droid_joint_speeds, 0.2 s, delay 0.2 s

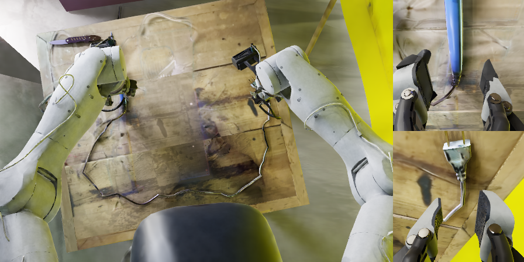R joints -22 -58 16 -69 -24 9 80, 472 -212 26, 0 1 -100, 46 -89 -1, 36. L joints 25 -71 -26 -55 24 35 -78, 505 179 31, 0 -1 -100, 11 -99 1, 51. Camera 190 -3 1235, 16 -1 -99, -6 -100 0

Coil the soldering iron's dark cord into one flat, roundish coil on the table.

[-0.02, -0.03, -0.02, 0.07, -0.01, -0.02, -0.05, 0.70, 0.02, -0.03, 0.00, 0.07, -0.01, -0.04, 0.06, 0.58]
